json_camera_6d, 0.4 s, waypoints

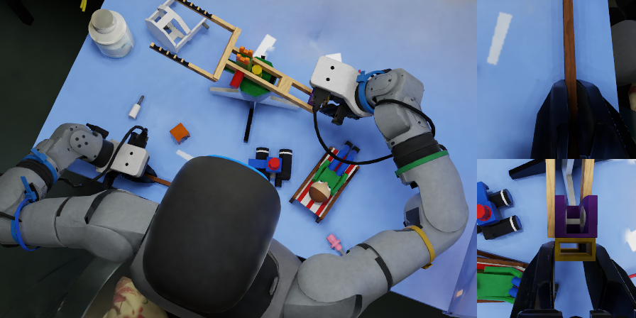R 149 -93 920, -46 2 89, 38 -90 22, 20. L -164 34 1011, 66 40 64, -34 92 -22, 8. Camera 1008, 0 -22 -98
{"right": {"position": [0.149, -0.093, 0.920], "rotation": [-0.803, -0.433, -0.409, 0.375, -0.901, 0.217], "gripper": 0.020}, "left": {"position": [-0.164, 0.034, 1.011], "rotation": [0.668, 0.072, -0.741, -0.339, 0.916, -0.216], "gripper": 0.008}}

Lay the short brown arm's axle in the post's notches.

{"right": {"position": [0.149, -0.093, 0.920], "rotation": [-0.807, -0.436, -0.398, 0.382, -0.900, 0.211], "gripper": 0.000}, "left": {"position": [-0.166, 0.032, 1.002], "rotation": [0.669, 0.069, -0.740, -0.343, 0.912, -0.225], "gripper": 0.000}}
